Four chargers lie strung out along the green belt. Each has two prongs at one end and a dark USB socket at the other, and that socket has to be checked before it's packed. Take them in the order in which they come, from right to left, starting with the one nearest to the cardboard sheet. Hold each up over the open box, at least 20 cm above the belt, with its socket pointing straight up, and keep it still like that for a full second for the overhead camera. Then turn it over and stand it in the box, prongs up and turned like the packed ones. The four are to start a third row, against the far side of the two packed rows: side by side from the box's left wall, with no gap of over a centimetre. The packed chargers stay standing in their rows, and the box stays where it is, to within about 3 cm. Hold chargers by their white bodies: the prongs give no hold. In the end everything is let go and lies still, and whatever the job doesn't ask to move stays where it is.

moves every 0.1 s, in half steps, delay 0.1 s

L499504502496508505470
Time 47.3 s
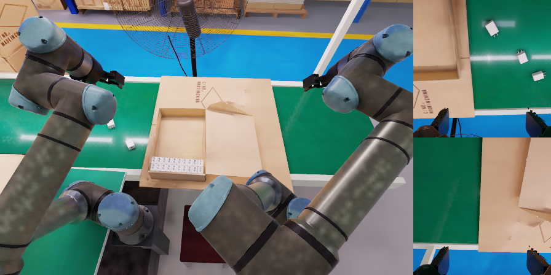C557 R599633390500587549400500501088 L419634395501588548400497507087

L497510501495514509470
L494524504485534518471
L492536506481550525487
L488552511472570533500
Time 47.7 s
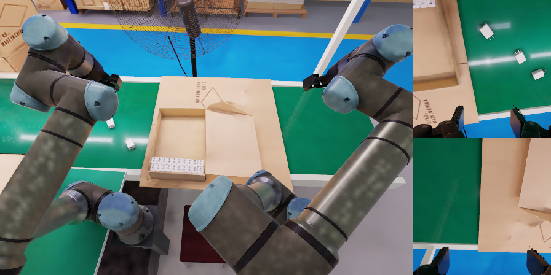C557 R599633390500587549400500501088 L418637395500590543403491521057

L486560510468578532500
L483572513466584527500
L483576513465584522500
L480586516468586515500
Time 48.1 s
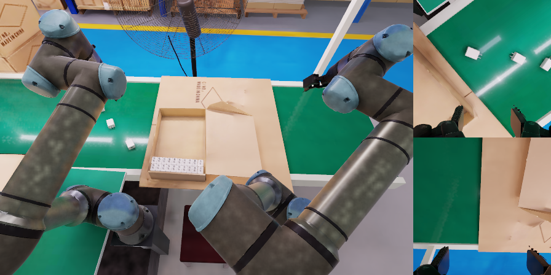C557 R599633390500587549400500501088 L416648397499597524427483567057

L480590516467586510500
L477600518468586502500
L479602518469586498500
L477606520472584490500
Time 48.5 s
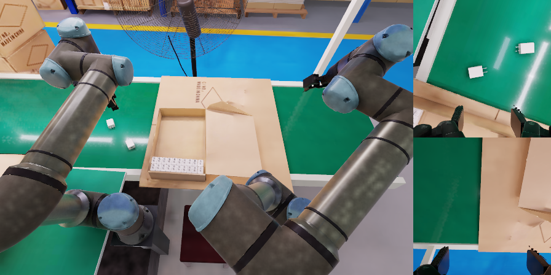C557 R599633390500587549400500501088 L412665400502600503475497597057

L478606520472584484500
L479608518473584478500
L479606518475584473500
L480604515477582467500
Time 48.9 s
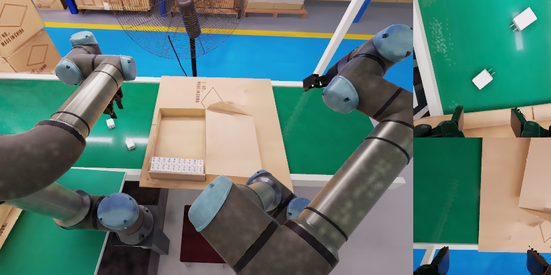C557 R599633390500587549400500501088 L408685404508598483529514595057

L480600515479580461500
L484602511483576456500
L484604511486572453500
L489598507490554461500
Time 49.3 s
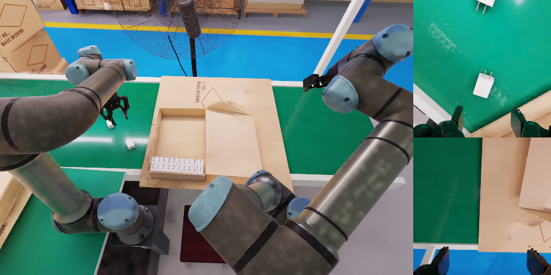C557 R599633390500587549400500501088 L405703406518592464574511567057

L493592502495538471500
L499566496498516487500
L501546490500506494500
L503518492
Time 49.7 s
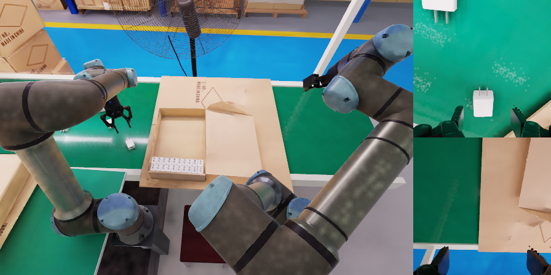C557 R599633390500587549400500501088 L404718407524587457588500548057

L503508497
hold
hold
L503512492
L504524487
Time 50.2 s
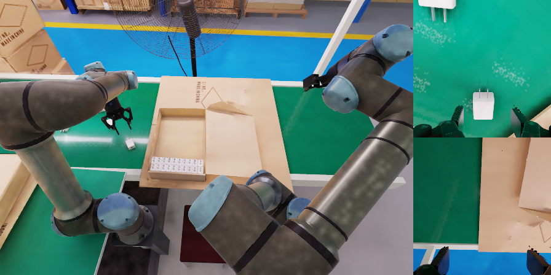C557 R599633390500587549400500501088 L404720406525587457587499549057

L510542476
L512552470
L515552469
L513544475
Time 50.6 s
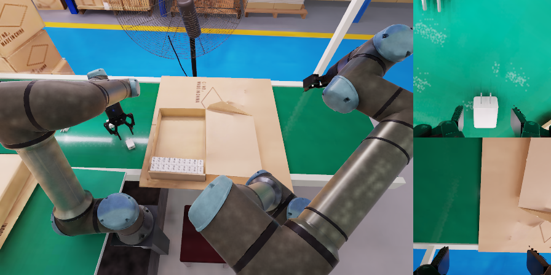C557 R599633390500587549400500501088 L406727402525587457587499549057

L509530484
L506520489
L501510496500500500466
L501506498500500500466
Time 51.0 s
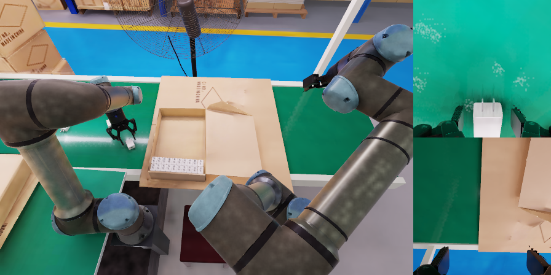C557 R599633390500587549400500501088 L407733399525587457587499549057

L501502498500500500467
L501500498500500500483
L501500498500500500490
L501500498498500499490
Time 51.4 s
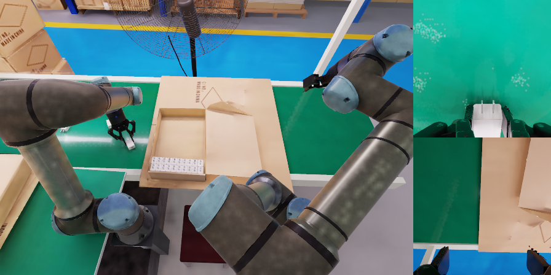C557 R599633390500587549400500501088 L407733399525587457587499549034

L501500498498500499490
L503486499
L504470501
L520432503497502501490
L535406503495506503490
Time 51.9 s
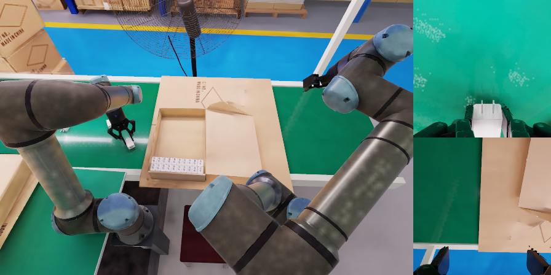C557 R599633390500587549400500501088 L408730398525586456587500549034

L560382503478522509490
L573376501461538516490
L584378501446554524490
L582386500441562527490
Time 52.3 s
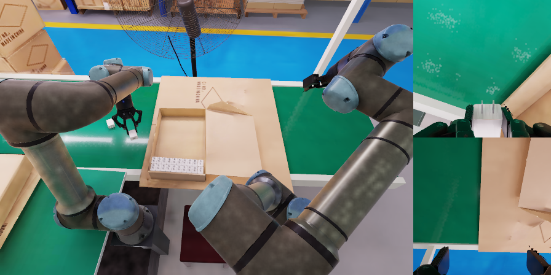C557 R599633390500587549400500501088 L418709398511578439594513533034

L586392501439566530490
L589390504439568530490
L592390503442570533490
L593390506442572533490
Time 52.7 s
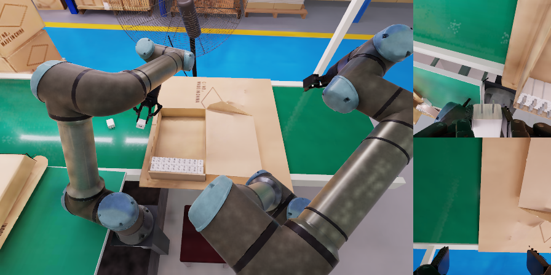C557 R599633390500587549400500501088 L434689398468548418592535484034

L593392506444574536490
L592394508443574538490
L590400507442576542490
L588404508441578544490
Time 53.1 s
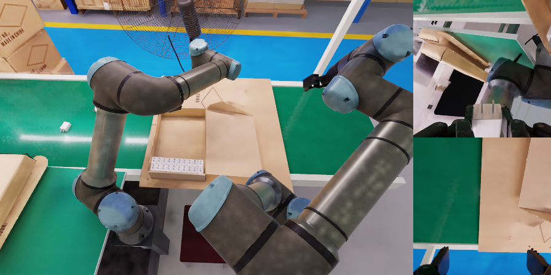C557 R599633390500587549400500501088 L451669399425507434563537432034

L581416510441578545490
L572424511442578546490
L558442509450566542490
L546452507458556537490
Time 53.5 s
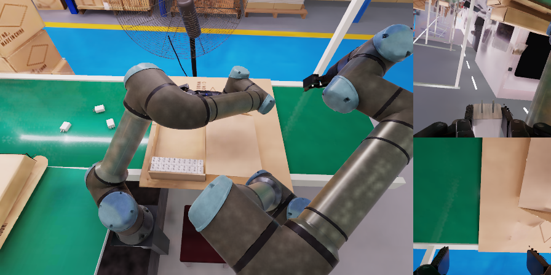C557 R599633390500587549400500501088 L465654401408465482513517402034

L528468503473536525490
L518480504484524518490
L508492503494510506490
L504496501
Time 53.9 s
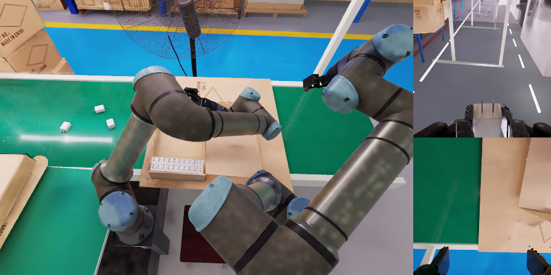C557 R599633390500587549400500501088 L470648402414450509489500401034

hold
hold
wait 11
L500502500509502497490
L501506498517506493490
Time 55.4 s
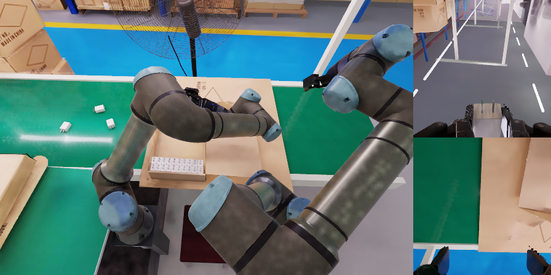C557 R599633390500587549400500501088 L471648402414450511488500401034

L500516494542512482490
L499526491557516475490
L500534487580520468490
L498540487589520467490
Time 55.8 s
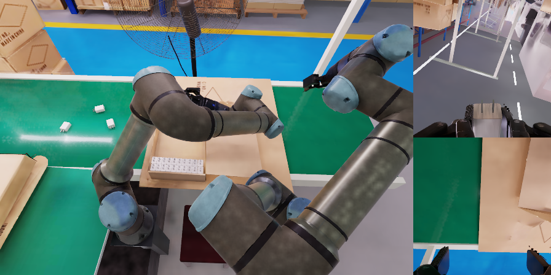C557 R599633390500587549400500501088 L471651401409459505481529406034

L499550483600516466490
L497554482600514466490
L498562480601508468490
L499564478601504468490
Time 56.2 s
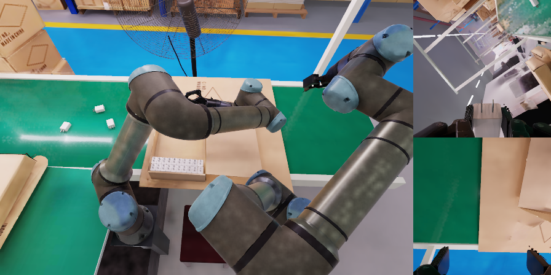C557 R599633390500587549400500501088 L471660398402479496485581443034

L499570477601498470490
L497572476601494470490
L497576476601488475490
L497576476601484475490
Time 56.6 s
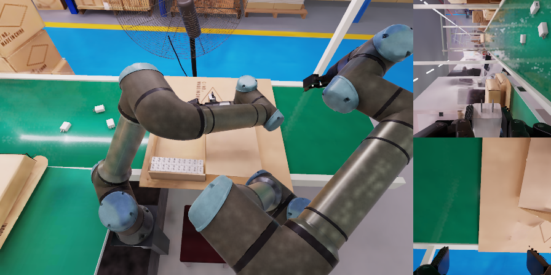C557 R599633390500587549400500501088 L471673394401504490503600504034

L497576476599478474490
L495574477597474474490
L493574477595468475490
L491576478592464476490
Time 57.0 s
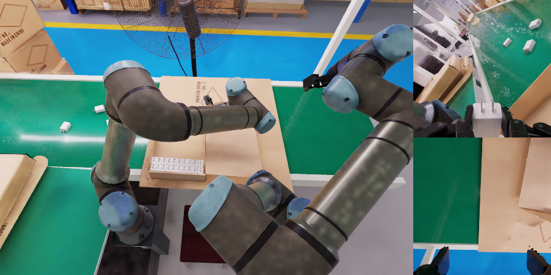C557 R599633390500587549400500501088 L470687389405529486514576563034

L487576477571470482490
L484578478551476485490
L483560482523488493490
L485542489509494497490
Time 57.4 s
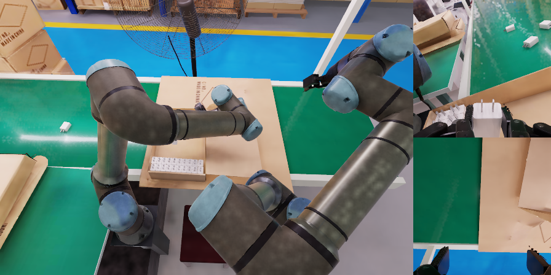C557 R599633390500587549400500501088 L468701385412545486507542591034

L491516495
L496508499
hold
hold
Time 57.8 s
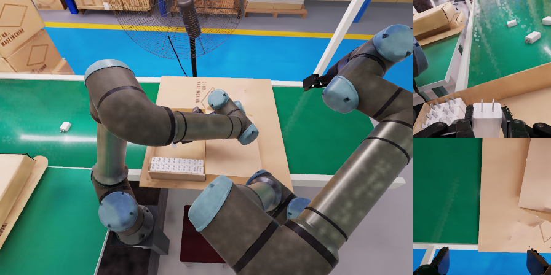C557 R599633390500587549400500501088 L467704384413546486506540592034

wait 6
L489504494
L480508491
L457518484
L444522479
L434528476
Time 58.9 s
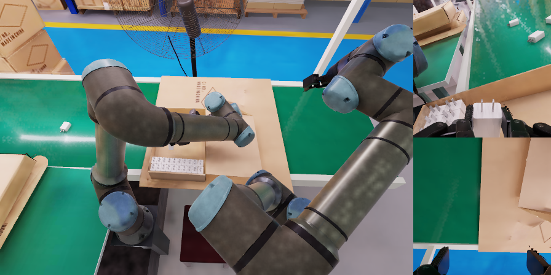C557 R599633390500587549400500501088 L462707382412546485506540592034

L436528477498502499490
L444530479
L449528481
L462526487
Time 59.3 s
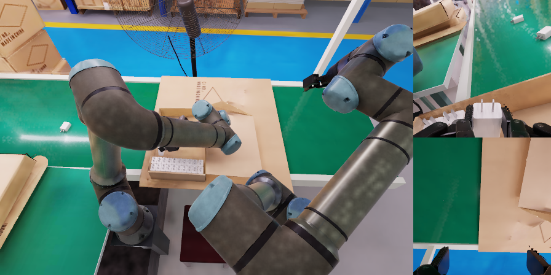C557 R599633390500587549400500501088 L451712378412546485506541591034

L470522490
L483518494
L489512496
L496508501500502500514
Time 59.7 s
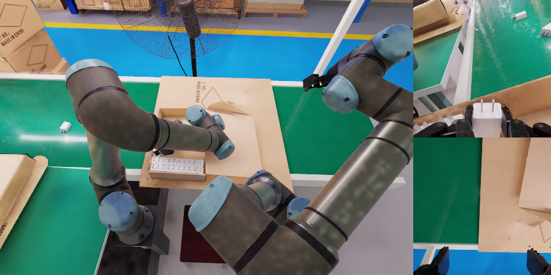C557 R599633390500587549400500501088 L446716376412546485506541591034

L497506503500502500509
L499500502500500500509
L499496502
L500488500
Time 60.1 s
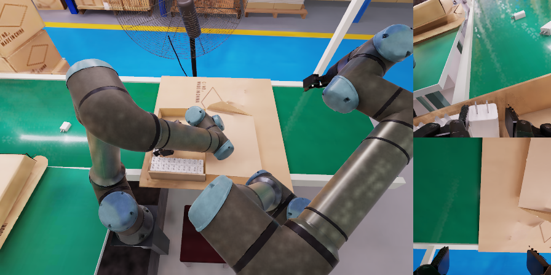C557 R599633390500587549400500501088 L446716377412546486507541591044

L500482500
L501484492
L499490485
L496496480
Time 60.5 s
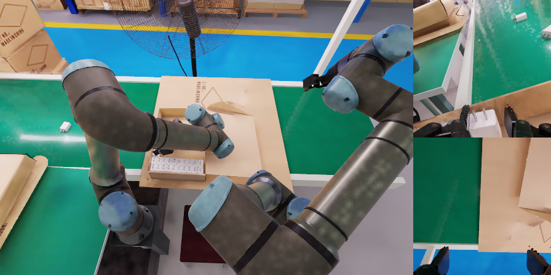C557 R599633390500587549400500501088 L446714376412546485506541591043

L494498481
L497500489
L500500494
hold
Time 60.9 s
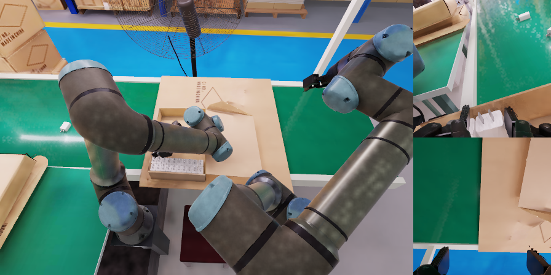C557 R599633390500587549400500501088 L445714373412546485506541591043

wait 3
L499488504
L500474506
L482452521505496497500
L464440532508492494500
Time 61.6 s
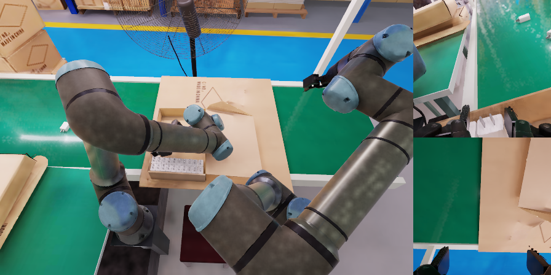C557 R599633390500587549400500501088 L445711374412546485506541591043

L434456547533466477515
L419482553554444463515
L411504557572424455514
L416508554573422459500
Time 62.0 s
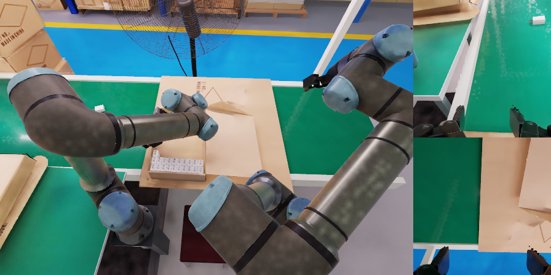C557 R599633390500587549400500501088 L433705382426563479488519598056

L416512556572418461500
L413512559571418465500
L408516562568418466500
L408516562570416468500
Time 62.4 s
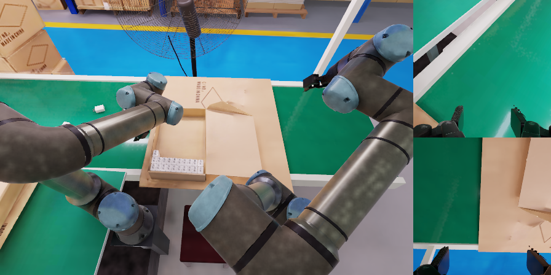C557 R599633390500587549400500501088 L418707393455588483441485579057

L408520562570416468500
L410518561569416470500
L415520560566416472500
L420520557566416472500
